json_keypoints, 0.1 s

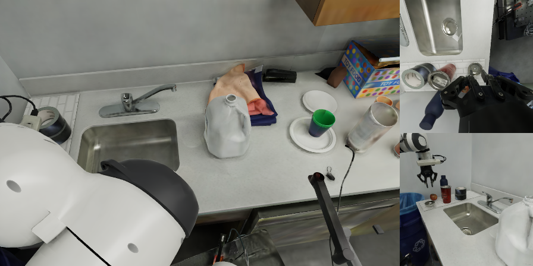R 477 340 183, 3 -1 -100, -97 24 -3, 30. Camera 15 -5 824, 56 -19 -80, -33 -94 0
{"arm": {"points": [473.4, 341.5, 303.4, 501.6, 334.0, 184.3, 452.6, 345.9, 182.7]}}

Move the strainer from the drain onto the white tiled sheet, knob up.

{"arm": {"points": [461.5, 330.9, 306.7, 485.4, 325.1, 186.6, 436.5, 335.7, 186.8]}}
